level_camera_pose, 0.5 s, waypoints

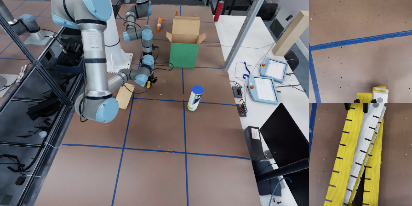R -50 973 870, -3 98 19, 100 3 0, 33. L -61 947 1029, -2 100 -9, 97 0 -23, 21. Camera 995, 0 82 57, 100 0 0
R488743467497598519600503500033 L485737507498600491597500477021

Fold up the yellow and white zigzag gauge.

R486735477505596528598500480077 L485737507498600491597500477000
